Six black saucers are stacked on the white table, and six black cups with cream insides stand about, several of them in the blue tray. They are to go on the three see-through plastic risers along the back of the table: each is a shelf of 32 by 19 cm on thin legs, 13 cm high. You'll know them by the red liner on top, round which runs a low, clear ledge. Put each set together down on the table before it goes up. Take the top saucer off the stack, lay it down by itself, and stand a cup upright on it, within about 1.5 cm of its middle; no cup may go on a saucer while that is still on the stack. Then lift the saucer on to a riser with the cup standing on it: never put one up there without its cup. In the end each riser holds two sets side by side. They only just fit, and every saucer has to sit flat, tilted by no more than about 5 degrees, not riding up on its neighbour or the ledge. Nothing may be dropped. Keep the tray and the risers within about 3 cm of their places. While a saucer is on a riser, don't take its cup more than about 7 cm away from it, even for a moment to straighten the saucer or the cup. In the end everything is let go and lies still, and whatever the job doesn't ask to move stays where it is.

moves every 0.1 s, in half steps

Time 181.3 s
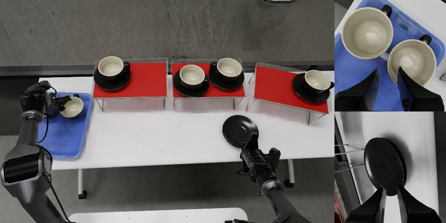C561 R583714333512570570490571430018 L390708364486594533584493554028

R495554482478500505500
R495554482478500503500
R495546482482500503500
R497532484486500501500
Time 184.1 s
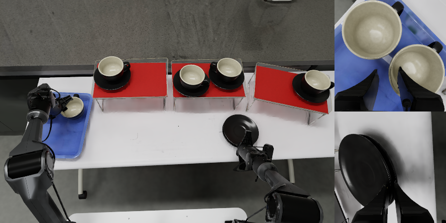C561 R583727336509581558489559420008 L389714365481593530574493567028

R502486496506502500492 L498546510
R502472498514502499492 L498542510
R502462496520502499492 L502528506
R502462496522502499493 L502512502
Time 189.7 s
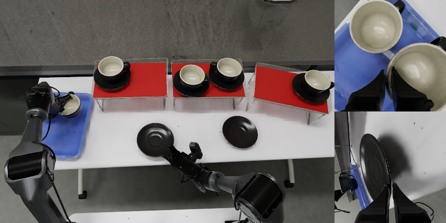C561 R503726325443556560539583460005 L391707362481595526574496567008

R478526499 L541454450510500500493
R494510504 L528472467510500500493
R500506504 L526480469510500500493
R502508504 L526482463512500503493
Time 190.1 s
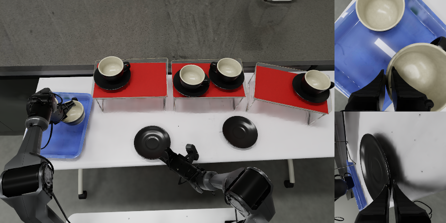C561 R501730324442555559539583461004 L397704352482595525575496567008

R502506504 L517482475512498503493
R504504502 L521488471512500503493
R506502500 L526492465512502503493
R508502498 L519494477510500502493
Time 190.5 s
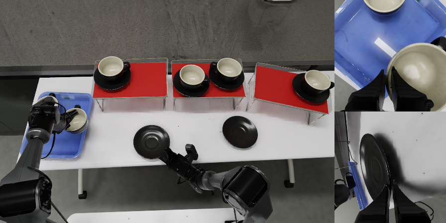C561 R500730325441554560538584462004 L402704344482595526575496566008

R508502498498502498514 L527498477508502500493
R508502498498502498512 L537502476510504500493
R506502498498502498508 L529502485510504500493
R519494487494502494500 L542504492508506500493
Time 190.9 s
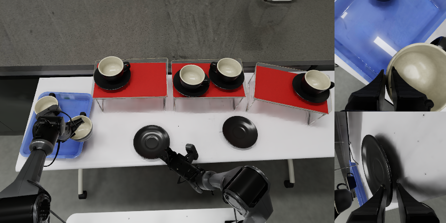C561 R500729325441553561537585462016 L409705336483595527577496563008

R531484478492502492500 L554504497508510500493
R557488489487510487500 L570504505508512500493
R576492504485516485500 L573504516508514500493
R570504509485516487500 L553500523508510500493
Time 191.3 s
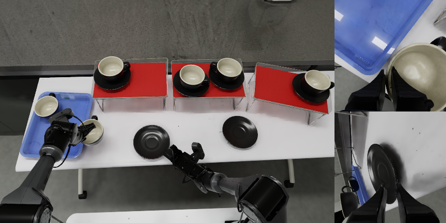C561 R506724325445555562537583460016 L419705333485595528581496558008

R578510512483520487500 L547500526508508500493
R584512512483522487500 L547500528506508500493
R593510513481524485500 L553498531506510500493
R568514503483516487500 L537498530506506498493
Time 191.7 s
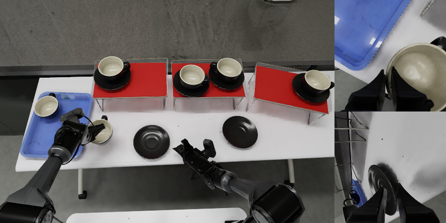C561 R517721329454560566535580451016 L428705334487594530585495552008

R570516499485518489500 L537500530504506500493
R578516502486522491500 L543502528504506500493
R594516505486526493500 L555504529504508500493
R570520497486518493500 L537504526504506500493
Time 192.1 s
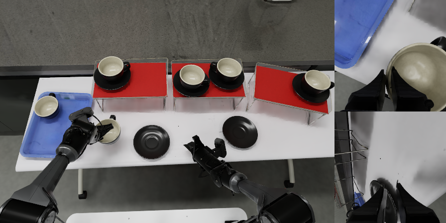C561 R530719332465562570529578445016 L436705335489594532588494547008

R570522493490518496500 L537504526504506500493
R576522492492522496500 L543502526504506500493
R590522492494526498500 L555502527504508500493
R594516493498530500500 L561504525502508500493
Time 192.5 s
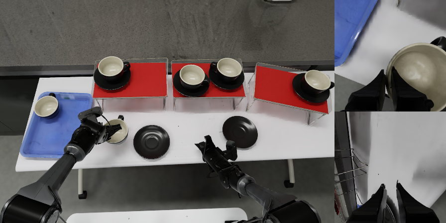C561 R542719333474562574522578442016 L444705336491594532590494543008

R597514491502530500500 L561506525502508500493
R591516488502528500500 L559506523504506500493
R591516484502530500500 L559506523504506500493
R591516478502530500500 L561506523504506500493
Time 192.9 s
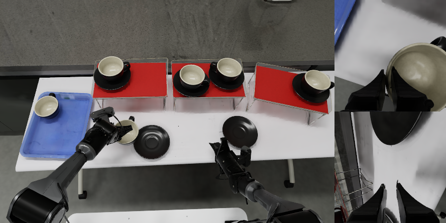C561 R556719332487558581511582443016 L454706337492594532592495538008

R585514476502528500500 L559506523504506498493
R583514472502530500500 L561508521504506498493
R582514468502530502500 L563510521504506500493
R576516466502528502500 L559510521504506500493
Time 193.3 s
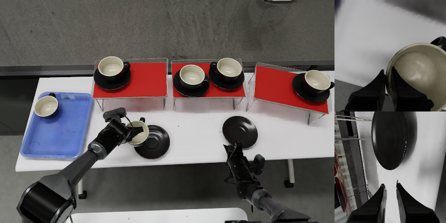C561 R570718329501553585501585447016 L464708337494594532594494533008

R565524473498524502500 L557510519504506500493
R551530482494520502500 L551508519504504500493
R541532490492516502500 L545506518506504500493
R533536490490512502500 L539504518
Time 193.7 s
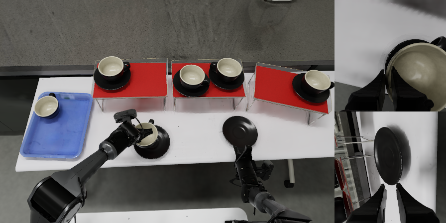C561 R579718328511550586495587450016 L472710337495594532595495530008

R525536489490510502500 L529502517
R514538493488506501507 L525500519504500498493
R508540496486502503507 L521500519
R506540500486502503500 L521500517504502498493
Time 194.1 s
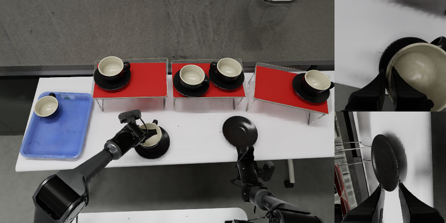C561 R581720328514552585493586449022 L475711337495594533596495529008

R504538504486500503500 L521500515
R502534508488500501500 L523500515
R502530506490500502500 L521500515
R500526502490500502500 L515498517
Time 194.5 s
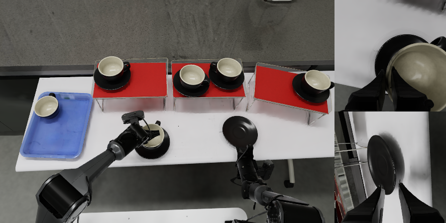C561 R581723330514554583493584447022 L478711337496594532596495527008

R500522500492500502500 L509496516
R498522498492500502500 L507496518
R498522496492500502500 L505496518
R498520496492500502500 L505496518
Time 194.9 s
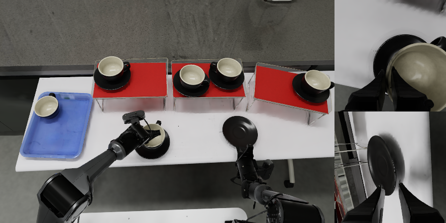C561 R582723330514554583492584447022 L478712337496594533596494528008

R500520496492500502500 L503496514
R500516496492500502500 L502496510
R498512496494500502500 L502496508
R498510496 L500498506
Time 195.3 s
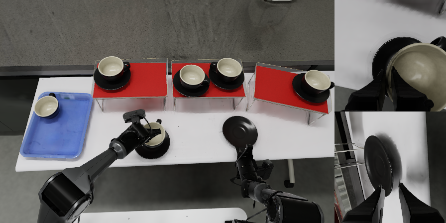C561 R582724330514556582492583445022 L479711338496594534596494528008

R498508496
R498504498
hold
hold
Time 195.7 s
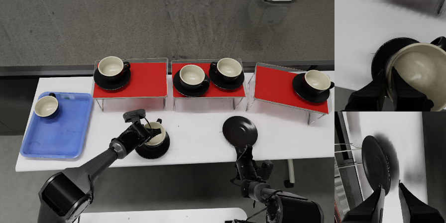C561 R582725329513557581492582444022 L479711339496594534596494528008

hold
hold
L496516498
L492532496
L488542495
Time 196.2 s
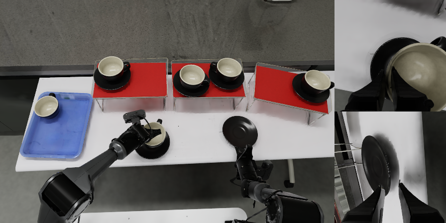C561 R582725329513557581491582444022 L479713339497594535596493527008

L484546493
L488538493
L492530494
L494520496
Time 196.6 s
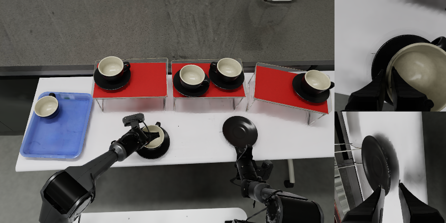C561 R581725329513557581491582444022 L477718338497594535596493527008

L496512496
L496508496498500502515
L494508496498500502515
L494508494498500502511
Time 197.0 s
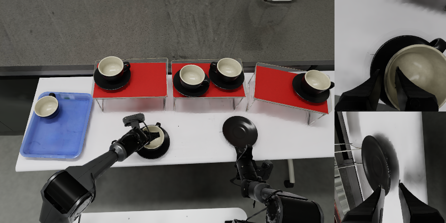C561 R581725329513557581491582444022 L478718339498593536596492527021

L492508492
L492508492
L492508492
L492508492
L495486486
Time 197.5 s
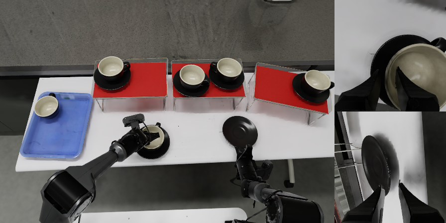C561 R581725329513557581491582444022 L477719338497593536596493527022

L497464480
L502462466498498490500
L508470454499496478500
L511488444502494466500
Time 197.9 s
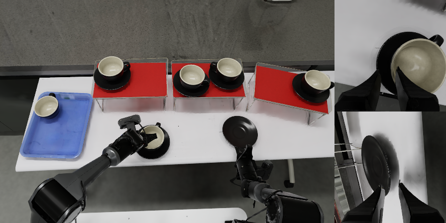C561 R581725329513557581491582444022 L476713333502593536595487530022

L513500447504492458500
L508506452508488454500
L506506458510486454500
L503510470514482457500
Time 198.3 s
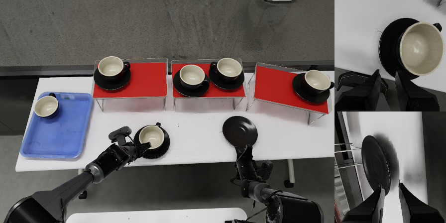C561 R581725329513557581491582444022 L475714323519590540587466535022

L505514482516478457500
L506522496518474457500
L508526506518472457500
L511530515518472457500
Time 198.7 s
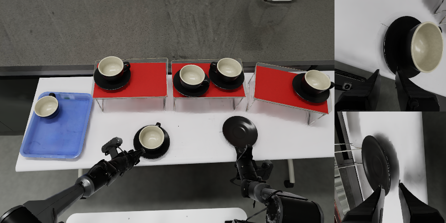C561 R581725329513557581491582444022 L474718320531581550574447541022

L513530521518472457500
L511522521514478469500
L507520516512478469500
L505518512514480467500
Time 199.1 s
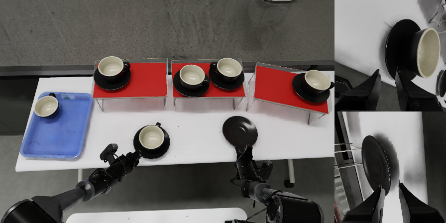C561 R581725329513557581491582444022 L474722320537572559559433545022

L505516512511482471500
L506508510511484471500
L504504506513486471500
L502504504513486471500
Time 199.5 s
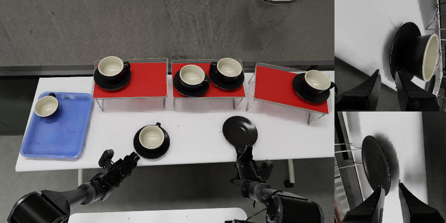C561 R581725329513557581491582444022 L473724319541564565544424547022

L502500502513486471500
L500494500511488471500
L502492502511490475500
L504492506509492482500
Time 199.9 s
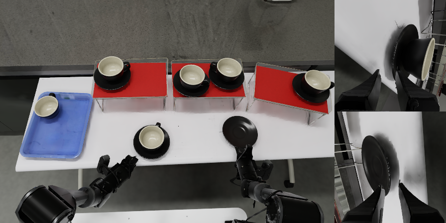C561 R581725329513557581491582444022 L472725317545557569531418548022

L506494510508496490500
L506494510508498494500
L506496510506498494500
L506496510506498494500
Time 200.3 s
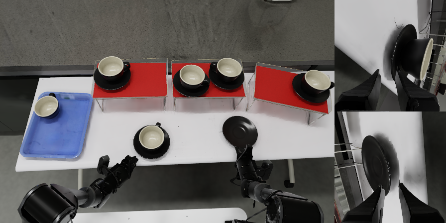C561 R581725329513557581491582444022 L472725318546555570529417547022

L504494510506498496500
L502494508
L502496506
L500498504
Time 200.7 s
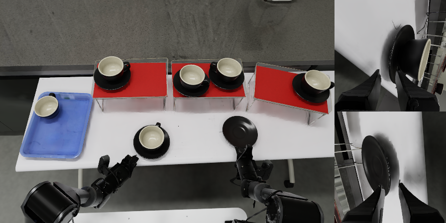C561 R581725329513557581491582444022 L473724318546553571528415545022

hold
hold
hold
L511504515
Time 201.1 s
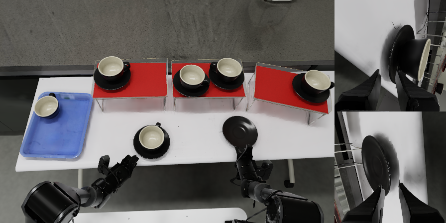C561 R581725329513557581491582444022 L473725319546553571528415545022

L523508527
L526508533
L524508531
L519510525
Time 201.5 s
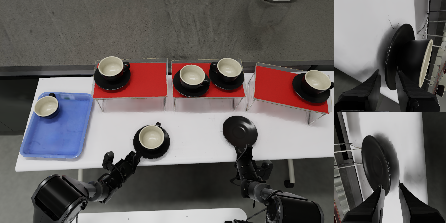C561 R581725329513557581491582444022 L476726323546553571528415545022

L517512523
L515512521
L515508521
L511502515
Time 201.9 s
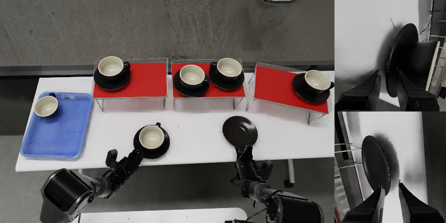C561 R581725329513557581491582444022 L478730326545554571529416546022

L508496508
L506492504
L504490504
L504490504504502498478
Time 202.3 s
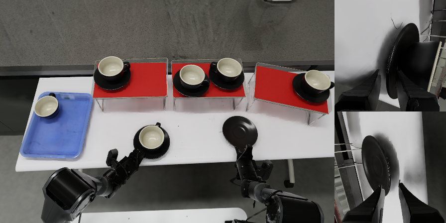C561 R581725329513557581491582444022 L478730326545554571529416546015

L504490504504502498478
L504492504504502498492
L504492504502502498495
L504492504502500498495
L504492504502500498495
L502492504
L504494504
L504476504504500498495
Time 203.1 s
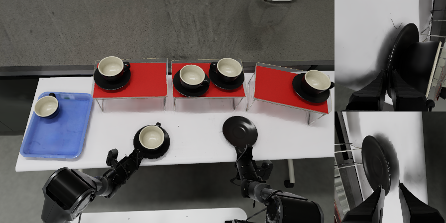C561 R581725329513557581491582444022 L478730326545554571529416546007

L504460506
L496444494
L491430484508500494495
L499408484510502493495
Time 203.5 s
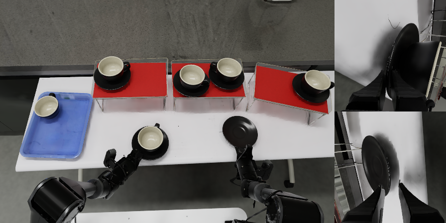C561 R581725329513557581491582444022 L477726324544557569531418548007

L509396488510504493495
L514412495510504493495
R504504508 L532414508510506493495
R505506516 L545408522510508493495
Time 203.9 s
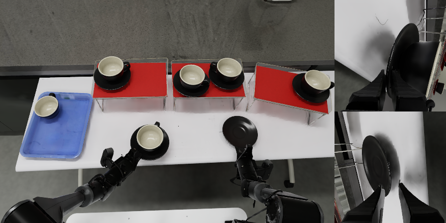C561 R582725330513557581491582444022 L478715322546558568532418548007

R505510522 L555398529510508493495
R505512522 L555388527512508491495
R505512522 L551386521512508491495
R505510520 L547386516510506491495
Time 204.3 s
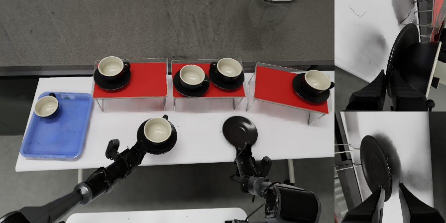C561 R582727333513558580491582443022 L484703324548558566534418547007

R505508518 L541382518510504491495
R503508516 L537378522510504491495
R503508516 L533376524513502489495
R503508516 L526382539513498489495
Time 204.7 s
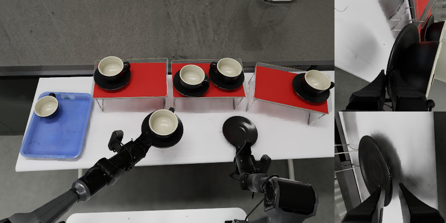C561 R583729336513558580491581443022 L489691327550558564535419546007

R503506516 L517388555513492489495
R503506514 L511396563513490489495
R502502510 L500416578513486489495
R502500506 L494434588512486491495
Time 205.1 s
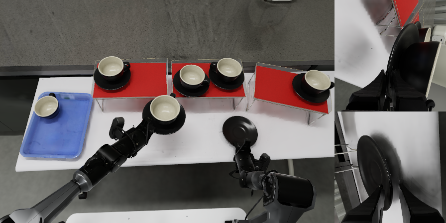C561 R583730337513558580491581443022 L490681336547557568532418547007

R502498504 L492444588512486491495
R502498504 L488448589512484491495
R502496504 L484446591512484491495
R502496504 L484442589515484489495
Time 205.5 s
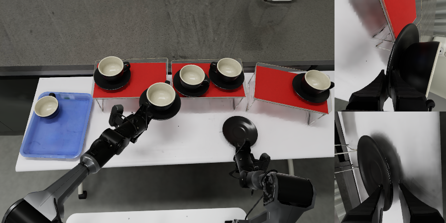C561 R583730338513558580491582443022 L487682349540559570529419551007

R500496502504498498477 L478442589517484489495
R500498502504500500477 L474440589517484489495
R500500500502500500491 L472438585518486491495
R500498498502500500494 L470440585518486491495
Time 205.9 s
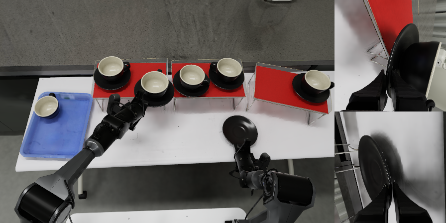C561 R583730338513557581491582444006 L482683361534559573524419554007

R500498498500500500494 L472442583520488491495
R500498498500500500494 L474440577520488491495
L483434551520492491495
R500490498 L494434542521494489495
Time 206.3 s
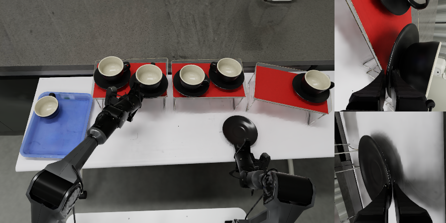C561 R583730338513557581492582444006 L477687372529560575521420556007

R500482498 L500436538520496491495
R500478498 L502436540522498491495
R500474502 L502434536522498491495
R500474504504500498494 L502428532524498491495
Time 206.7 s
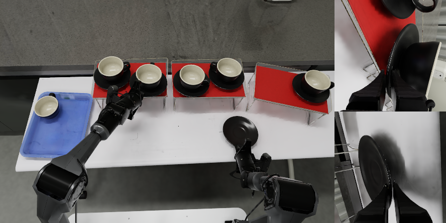C561 R583728337513558580491581442006 L476692377527562574521421558006

R502476506 L505422528525500489495
R502478506 L509418526527500487495
R500478506 L509416526527500489495
R500478506 L509416526527500489495
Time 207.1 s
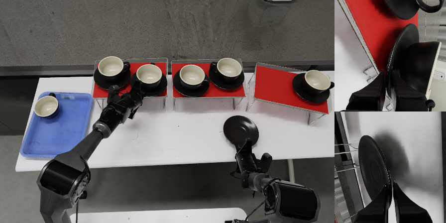C561 R583727336513558580491581443006 L477694379527562574521421558006

R502478506 L509416524525500487495
R502482508 L507412520527500489495
R502484508 L507410516525500489495
R502486510506500498494 L507410512525500489495
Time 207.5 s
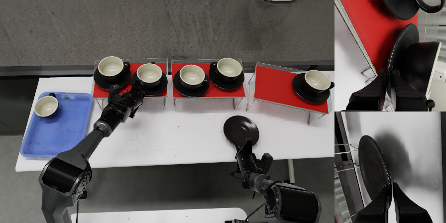C561 R583726336513558580491581442006 L477695380527561575520421557006

R502486510506500498494 L507410512525500489495
R502486510506500498494 L507410512524500491495
R502486510506500498494 L505410512525500489495
R502486510506500498494 L506416510522500491495
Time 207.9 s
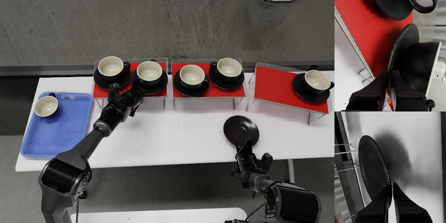C561 R583726336513558580491581442006 L477691381528557577519418554006

R502486510 L506432506518500493495
R502488508 L502456504510500494495
R500492508 L500484500
R500494506 L500504498
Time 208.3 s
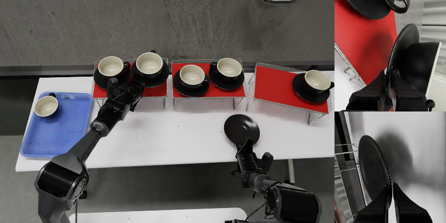C561 R583725337514557581491582444006 L478683382530550581517414548006

R500496504 L500510498
L498510498
L498510498
L498510498
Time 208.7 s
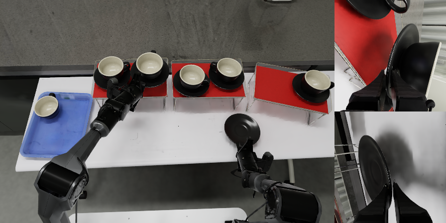C561 R583724337514556582491583445006 L478683382530550581516414548006

L498510500
L498508500
L498506500
L498506500
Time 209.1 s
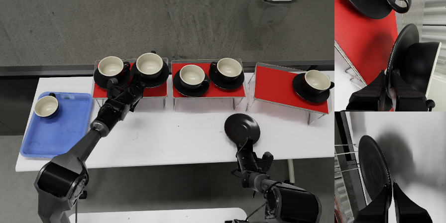C561 R583724337514556582491583445006 L478683382530551581517414548006

L500506500
L500504500
hold
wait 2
R500502498 L498516498
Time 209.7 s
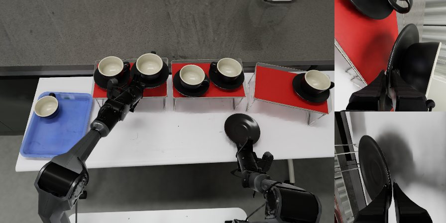C561 R583724337514556582491583445006 L478684382530551580517414549006

L494532496
L492544496500498502495
L492544496
L494538500
